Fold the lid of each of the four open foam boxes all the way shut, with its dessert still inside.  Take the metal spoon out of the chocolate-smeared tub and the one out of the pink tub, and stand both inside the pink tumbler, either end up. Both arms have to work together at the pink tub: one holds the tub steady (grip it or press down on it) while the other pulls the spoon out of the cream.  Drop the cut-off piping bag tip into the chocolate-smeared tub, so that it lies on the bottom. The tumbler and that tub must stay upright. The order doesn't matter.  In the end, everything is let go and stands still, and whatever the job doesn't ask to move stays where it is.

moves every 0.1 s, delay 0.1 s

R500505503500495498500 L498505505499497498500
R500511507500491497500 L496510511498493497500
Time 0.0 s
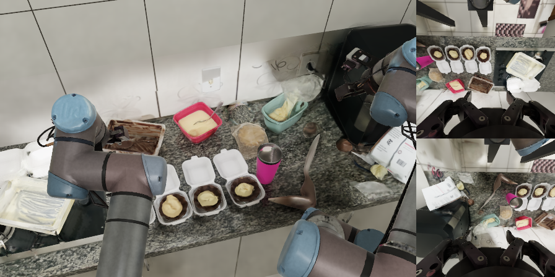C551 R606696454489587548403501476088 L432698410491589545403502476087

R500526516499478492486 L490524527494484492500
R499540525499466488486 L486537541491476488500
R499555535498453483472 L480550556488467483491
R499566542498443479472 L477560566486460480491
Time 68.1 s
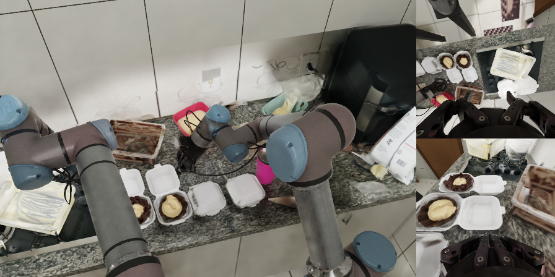C551 R472797453451586483464498593000 L397715413498594534400500495087

R498480499
R500468496
R502458493
R506450483
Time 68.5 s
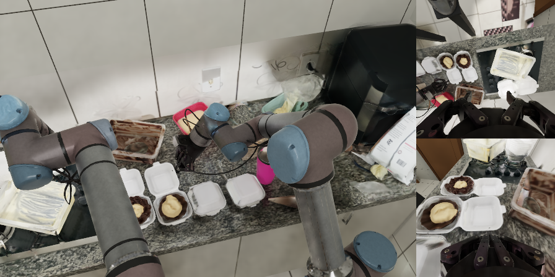C551 R471793452451586483464498593000 L397715413498594534400500495087

R509444475
R513444461
R517447449
R515456437
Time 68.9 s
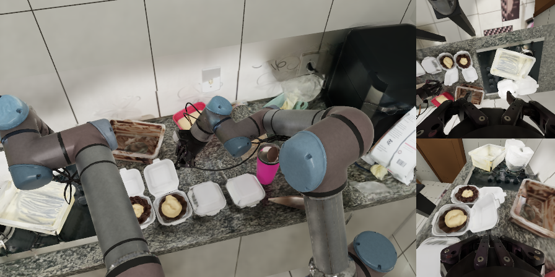C551 R473780447451586484464498593000 L397715413498594534400500495087

R513464428
R502480425
R492494424
R487511432
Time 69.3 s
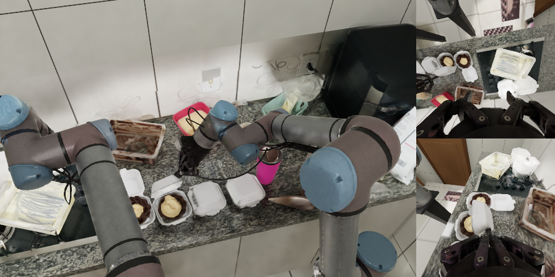C551 R475771429451586483464498593000 L397715413498594534400500495087

R486525439
R489532453
R493536465
R497532477
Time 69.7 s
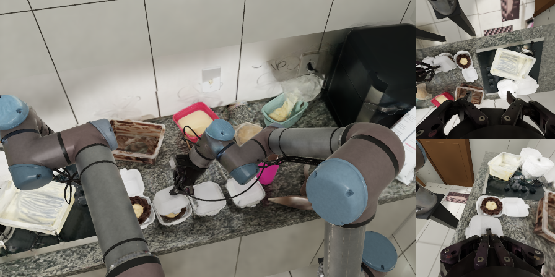C551 R472776415451586484464497593000 L397715413498594534400500495087

R499526486
R500517492
R500511496
R501506498
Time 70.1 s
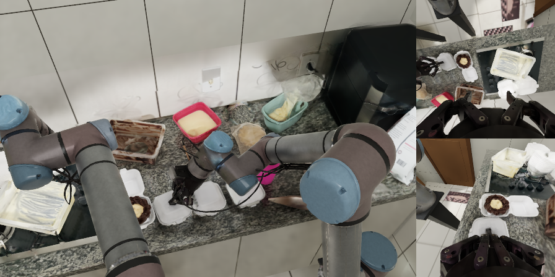C551 R471782412451586484464497593000 L397715413498594534400500495087

R501503499
R501502499
R501502499
R501502499
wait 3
R500494501
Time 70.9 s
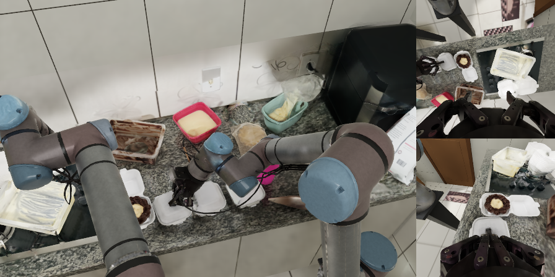C551 R471782412451586484464497593000 L397715413498594534400500495087

R500487504
R494480512502502501500
R487474522505504503500
R472478541512509508500
R458484556518514511500
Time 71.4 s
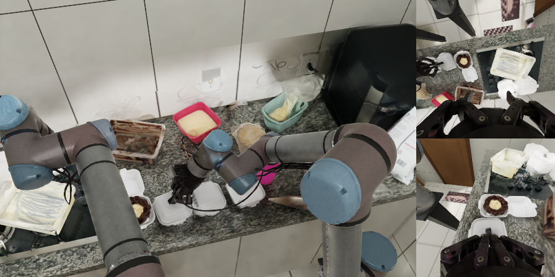C551 R470779415450585486466495594000 L397715413498594534400500495087

R446491570525518515500
R437496578529521518500
R438505580526519516500
R442512579522516514500
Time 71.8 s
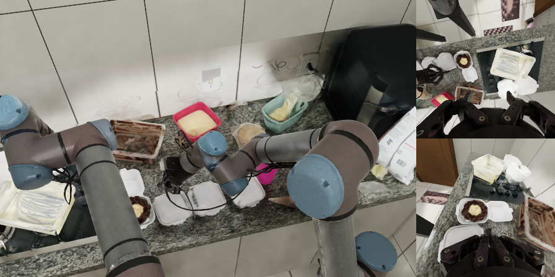C551 R457777432440579512482473594000 L397715413498594534400500495087

R455515564515511510500
R467517551509507506500
R479513533505504503500
R488508520502502502500
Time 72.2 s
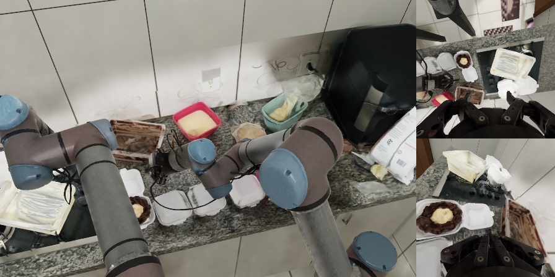C551 R446781446436572526493461592000 L397715413498594534400500495087

R494504512
R497501507
R498499505
R499498503
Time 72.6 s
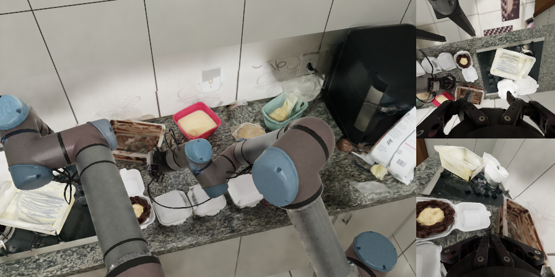C551 R445783449436572527494460591000 L397715413498594534400500495087

R499498502
R500498501
hold
hold
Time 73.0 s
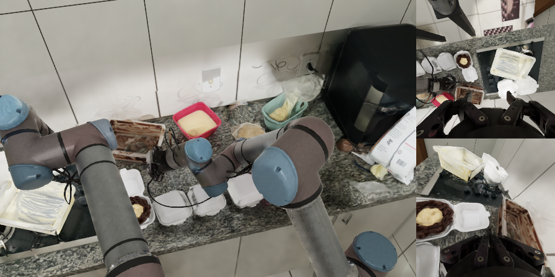C551 R445782449436571527494460591000 L397715413498594534400500495087

hold
R499506500
R499512500
R497527499500501500500
R495540499
R492542498500502500500
R490540496
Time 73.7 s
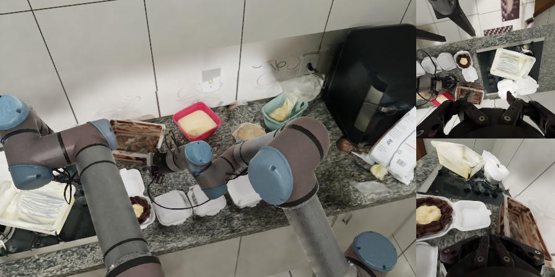C551 R444787450435571527495460591000 L397715413498594534400500495087

R488532495
R486524494
R489512495
R492501497
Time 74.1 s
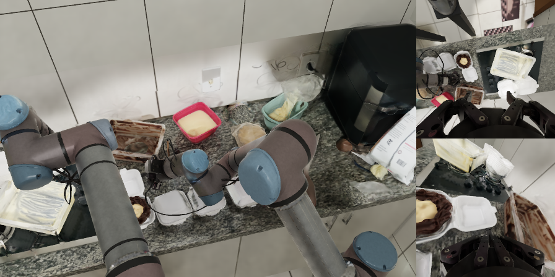C551 R442795449436571528496460591000 L397715413498594534400500495087

R495489497
R498479498
R500467493
R502457489
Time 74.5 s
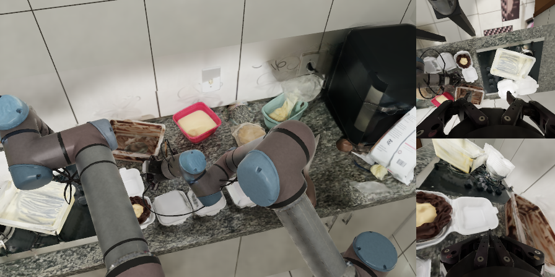C551 R440794448436571528496460592000 L397715413498594534400500495087

R506451479
R510447470
R513448457
R516451447
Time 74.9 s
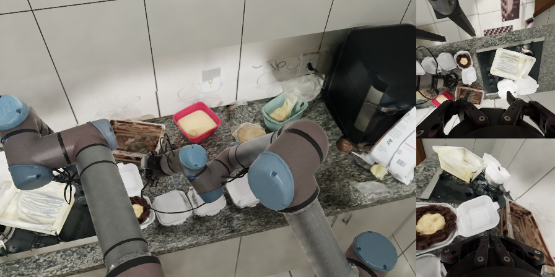C551 R441782444436571528496460591000 L397715413498594534400500495087

R512460436
R509468429
R498484426
R489496426
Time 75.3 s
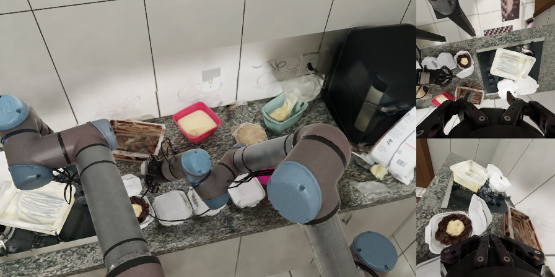C551 R444772431436571528496460591000 L397715413498594534400500495087

R485512433
R484524440
R488532453
R493536465
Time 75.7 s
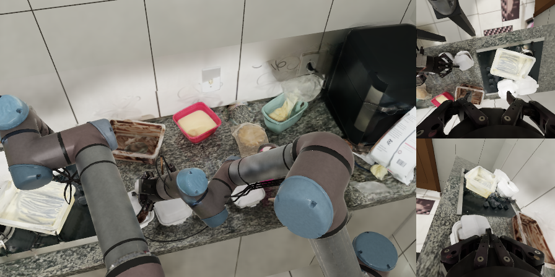C551 R441773415436571528496460591000 L397715413498594534400500495087

R496531477
R499525486
R500517492
R500511495
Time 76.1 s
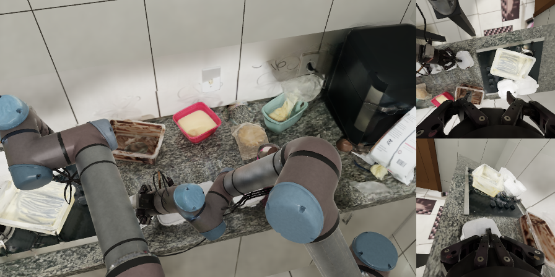C551 R439780408436571528496460591000 L397715413498594534400500495087

R501507497
R501505498
R501503498
R501503498
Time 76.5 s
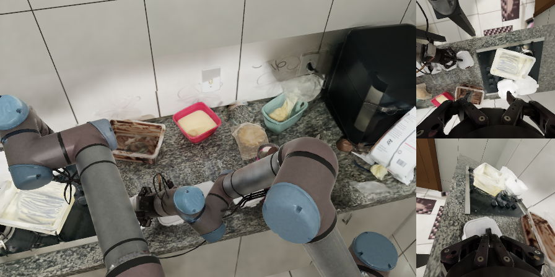C551 R439781408436571528496460591000 L397715413498594534400500495087

R501502499
R501502499
R500502499
hold
R503495498
R507489497
R518472496500500499514
R529456497500500500507
R543441506501500500533
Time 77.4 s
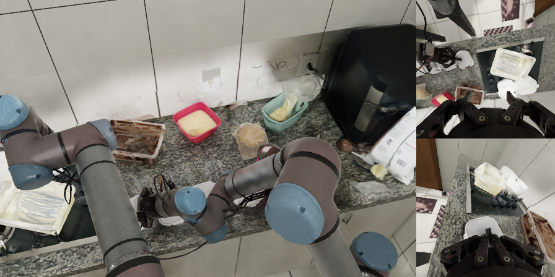C551 R442779406436572528495460592000 L397715413498594534400500495087

R556433516501500500533
R566430524500500500540
R572428529500500500540
R571431530500500501540
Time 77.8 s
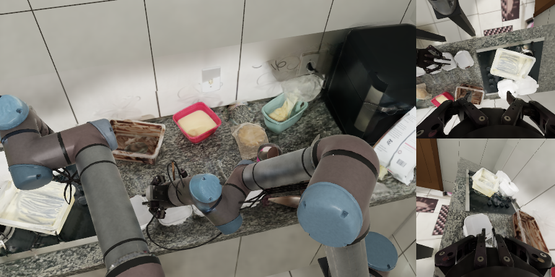C551 R455763410437572528495460591032 L397715413498594534400500495087

R569434530500500501540
R556446524500500501540
R545457519500500501538
R529471512501500500532
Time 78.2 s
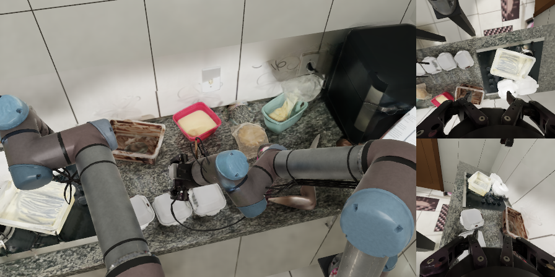C551 R469750416436572528496460592061 L397715413498594534400500495087

R518482508501500500520
R509489505501500500508
R504493503
R502495502
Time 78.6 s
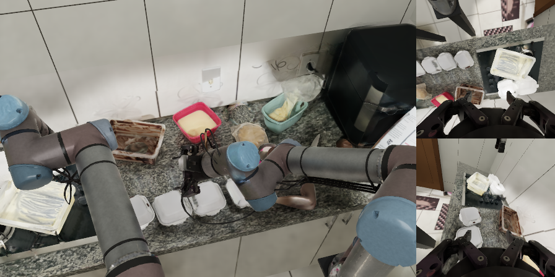C551 R475745418437572529495460591088 L397715413498594534400500495087

R501496501
R500497501
R500498501
hold
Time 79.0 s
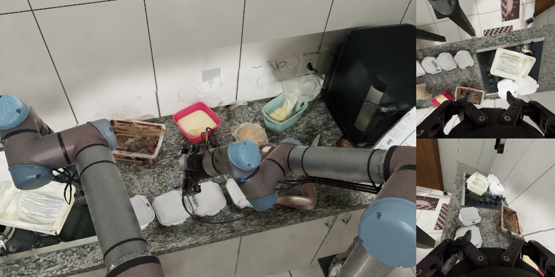C551 R475745418437572529496459591088 L397715413498594534400500495087

hold
hold
hold
hold
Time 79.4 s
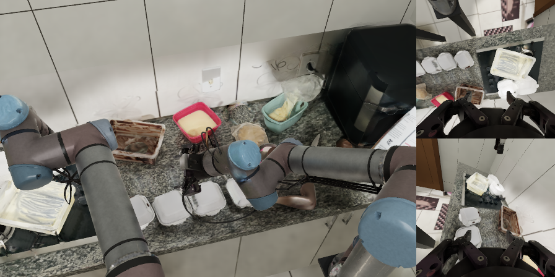C551 R475744419436572529496459591088 L397715413498594534400500495087

hold
hold
hold
hold
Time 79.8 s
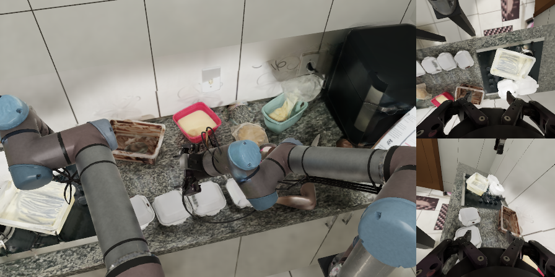C551 R475744419436572529496459591088 L397715413498594534400500495087

hold
hold
hold
hold
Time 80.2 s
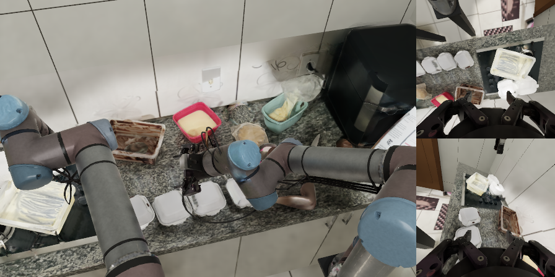C551 R475744419436572529496459591088 L397715413498594534400500495087

done
